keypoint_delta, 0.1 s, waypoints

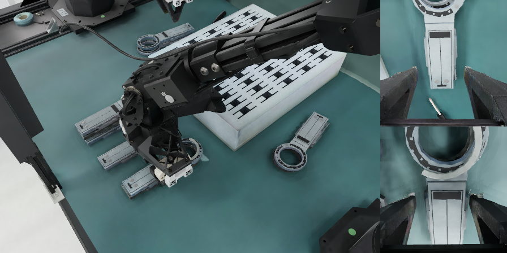R -65 492 310, -1 100 1, 60 1 -80, 50. L -54 433 722, 0 100 1, -51 -1 86, 44. Camera 510, -1 77 64, 100 1 0

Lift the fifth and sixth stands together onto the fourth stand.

R504502499497501503501500495 L500499499499501506502501497
